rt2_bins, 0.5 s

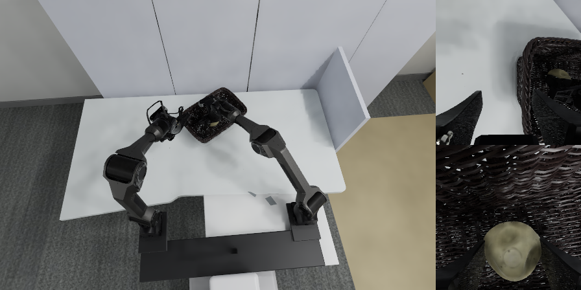R 483 36 34, 31 16 -94, 43 -90 -1, 64. L 373 190 149, 42 -7 -91, 54 -78 31, 61. Camera -195 48 1072, 46 -3 -89, -7 -100 -1

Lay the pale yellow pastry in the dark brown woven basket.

0 128 128 128 128 128 128 95 128 128 128 128 128 128 101
